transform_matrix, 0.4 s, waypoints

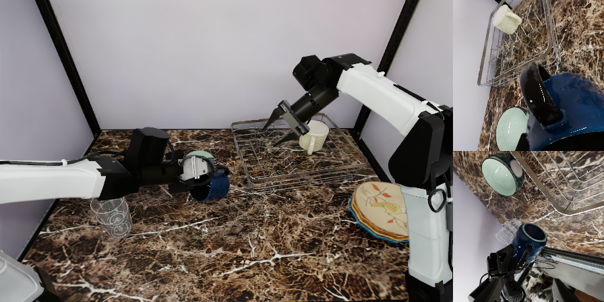R 369 -109 250, -8 70 -71, -56 -62 -55, 48. L 303 80 186, 55 -67 -50, -74 -12 -66, 6. Camera -179 20 667, 76 -1 -65, -1 -100 0
right matrix: 0.826 -0.558 -0.083 0.369 -0.348 -0.620 0.703 -0.109 -0.444 -0.551 -0.706 0.250; gripper: 0.048
left matrix: -0.380 -0.743 0.551 0.303 -0.736 -0.118 -0.667 0.080 0.561 -0.659 -0.502 0.186; gripper: 0.006

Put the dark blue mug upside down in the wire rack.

right matrix: 0.737 -0.636 -0.229 0.335 -0.216 -0.543 0.812 -0.080 -0.640 -0.549 -0.538 0.288
left matrix: -0.540 -0.615 0.574 0.306 -0.633 -0.152 -0.759 0.076 0.554 -0.773 -0.308 0.229; gripper: 0.000
